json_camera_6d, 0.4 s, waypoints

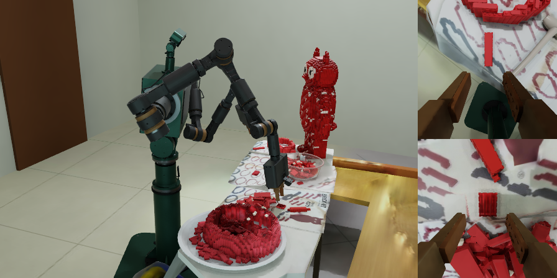R 272 216 1634, 15 95 26, -49 30 -82, 36. L 220 -32 2186, 31 85 43, 31 33 -89, 28. Base. Camera 816, 0 -94 -34
{"right": {"position": [0.272, 0.216, 1.634], "rotation": [0.860, -0.001, -0.510, -0.486, 0.301, -0.820], "gripper": 0.036}, "left": {"position": [0.220, -0.032, 2.186], "rotation": [0.899, -0.410, 0.154, 0.305, 0.335, -0.892], "gripper": 0.028}, "base": [0.000, 0.000, 0.000]}

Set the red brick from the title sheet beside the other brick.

{"right": {"position": [0.277, 0.250, 1.640], "rotation": [0.864, -0.007, -0.504, -0.480, 0.295, -0.826], "gripper": 0.035}, "left": {"position": [0.220, -0.031, 2.185], "rotation": [0.899, -0.409, 0.155, 0.306, 0.335, -0.891], "gripper": 0.028}, "base": [0.000, 0.000, 0.000]}
